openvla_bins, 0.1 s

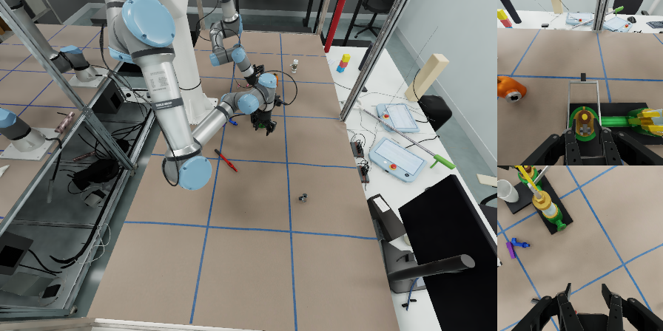R 73 -183 1139, -2 56 83, 83 47 -30, 66. L 85 -485 1434, 48 50 72, -2 83 -56, 38. Camera 1009, 1 -56 -83

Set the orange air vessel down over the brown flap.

128 128 128 128 128 128 191 127 125 124 128 128 128 112
